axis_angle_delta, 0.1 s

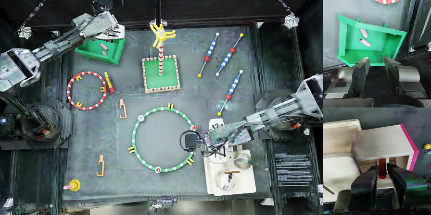R -104 -209 101, -2 -28 -96, 100 -2 -1, 13. L 309 236 152, 26 33 -91, 0 94 34, 25. Camera -165 19 1052, 21 -1 -98, -4 -100 0

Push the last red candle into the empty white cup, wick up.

right position: 0.1 0.4 4.2; rotation: 0.98 0.17 -0.12 3.4; gripper: 0.0
left position: -4.4 -1.4 3.6; rotation: -0.97 0.14 -0.18 8.7; gripper: 2.6
